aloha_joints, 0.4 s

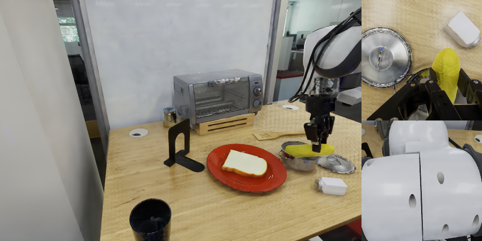R joints -26 -2 6 -144 1 129 -8, 374 -131 97, -23 9 -97, 22 98 3, 33. Camera 306 533 433, 66 -63 -41, -70 -72 -3
[-0.446, -0.028, 0.107, -2.506, 0.015, 2.251, -0.146, 0.38]

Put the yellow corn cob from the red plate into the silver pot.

[-0.446, 0.012, 0.107, -2.481, -0.023, 2.263, -0.107, 0.00]
